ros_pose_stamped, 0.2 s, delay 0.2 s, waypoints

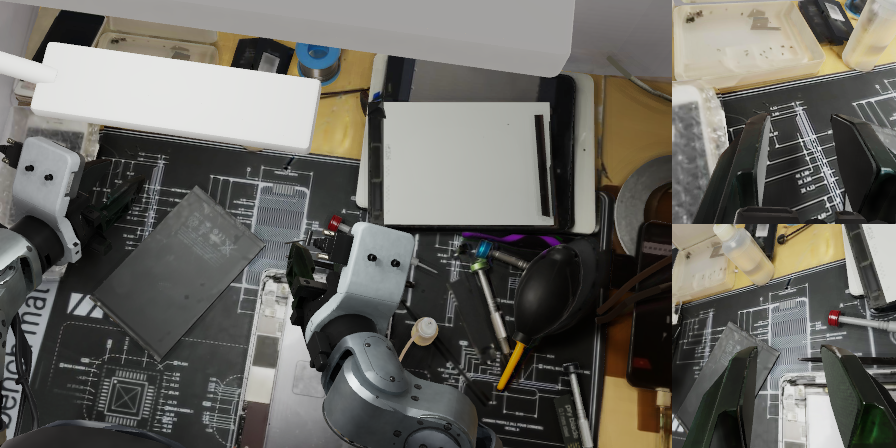R 287 -25 108, 70 37 -61, 5 -88 -48, 35. L 343 183 52, 80 -33 -50, -30 -94 15, 35. Camera 121 -73 819, 27 5 -96, 19 -98 0
right_pose: {position: {x: 0.2868, y: -0.0247, z: 0.1084}, orientation: {x: -0.894, y: 0.071, z: -0.374, w: 0.236}}
right_gripper: {position: 0.0345}
left_pose: {position: {x: 0.3429, y: 0.1829, z: 0.0524}, orientation: {x: 0.860, y: -0.096, z: 0.482, w: 0.138}}
left_gripper: {position: 0.0346}

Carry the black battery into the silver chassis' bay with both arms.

right_pose: {position: {x: 0.2829, y: 0.0073, z: 0.0987}, orientation: {x: -0.899, y: 0.092, z: -0.353, w: 0.242}}
right_gripper: {position: 0.0338}
left_pose: {position: {x: 0.3283, y: 0.1766, z: 0.0507}, orientation: {x: 0.861, y: -0.106, z: 0.472, w: 0.157}}
left_gripper: {position: 0.0341}
